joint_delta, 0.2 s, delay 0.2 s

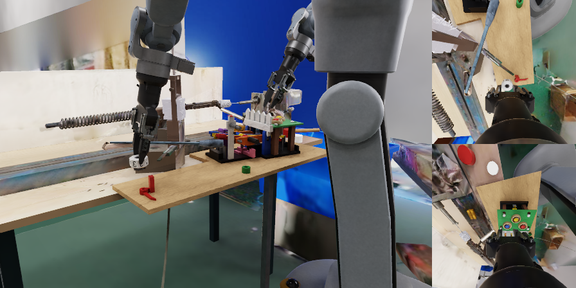R joints -125 -17 53 141 -107 25 -17, 270 -135 164, 31 41 -86, -82 57 -2, 38. L joints -32 -28 93 -104 13 17 58, 428 340 87, 16 15 -98, -83 56 -5, 40. Camera -71 926 307, 44 -86 -25, -89 -45 0

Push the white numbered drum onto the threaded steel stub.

L474656405416409469506460
